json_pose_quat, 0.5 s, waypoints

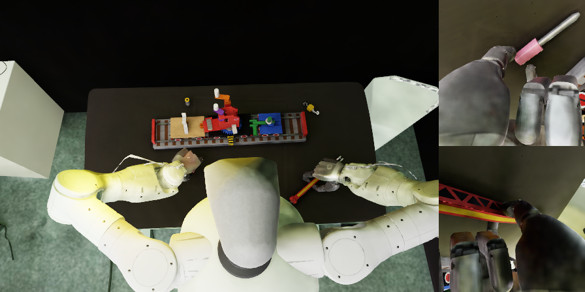R 255 -305 17, -19 29 -94, -85 -53 1, 14, tips -28 -86 195, -26 -105 196, -15 -76 99, 4 -80 92, 22 -87 79. L 347 154 24, 5 7 -100, 86 -51 0, 28, tips -34 86 194, -32 121 194, -12 79 97, 5 80 91, 24 86 80. Camera 3 52 1301, 32 -1 -95, -7 -100 -1
{"right": {"position": [0.255, -0.305, 0.017], "rotation": [0.082, -0.861, 0.477, 0.157], "gripper": 0.014, "thumb": [-0.028, -0.086, 0.195], "index": [-0.026, -0.105, 0.196], "middle": [-0.015, -0.076, 0.099], "ring": [0.004, -0.080, 0.092], "little": [0.022, -0.087, 0.079]}, "left": {"position": [0.347, 0.154, 0.024], "rotation": [0.020, -0.869, -0.492, -0.038], "gripper": 0.028, "thumb": [-0.034, 0.086, 0.194], "index": [-0.032, 0.121, 0.194], "middle": [-0.012, 0.079, 0.097], "ring": [0.005, 0.080, 0.091], "little": [0.024, 0.086, 0.080]}}

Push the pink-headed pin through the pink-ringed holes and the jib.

{"right": {"rotation": [0.083, -0.861, 0.477, 0.157], "gripper": 0.004, "middle": [-0.015, -0.076, 0.100]}, "left": {"position": [0.353, 0.162, 0.012], "rotation": [0.019, -0.870, -0.491, -0.038], "gripper": 0.030, "index": [-0.032, 0.120, 0.193]}}
